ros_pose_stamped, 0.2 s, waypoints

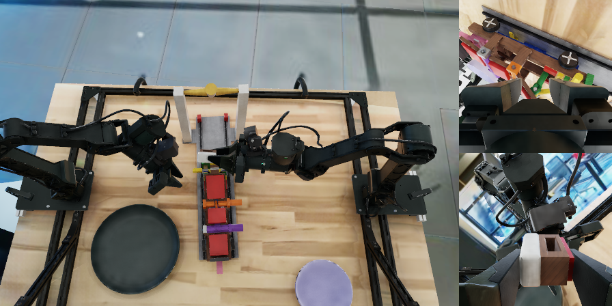R 39 28 230, 8 100 -2, 73 -7 -68, 37. L 8 128 126, -31 -67 -67, 87 8 -48, 35. Camera -307 -1 1037, 40 -1 -92, 1 -100 2
right_pose: {position: {x: 0.0394, y: 0.0281, z: 0.2299}, orientation: {x: -0.665, y: -0.256, z: -0.306, w: 0.631}}
right_gripper: {position: 0.0367}
left_pose: {position: {x: 0.0083, y: 0.1280, z: 0.1262}, orientation: {x: 0.551, y: 0.729, z: -0.397, w: 0.087}}
left_gripper: {position: 0.0351}

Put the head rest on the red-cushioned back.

right_pose: {position: {x: 0.0620, y: 0.0246, z: 0.2194}, orientation: {x: -0.669, y: -0.249, z: -0.287, w: 0.639}}
right_gripper: {position: 0.0000}
left_pose: {position: {x: 0.0236, y: 0.1245, z: 0.1189}, orientation: {x: 0.577, y: 0.720, z: -0.357, w: 0.146}}
left_gripper: {position: 0.0340}
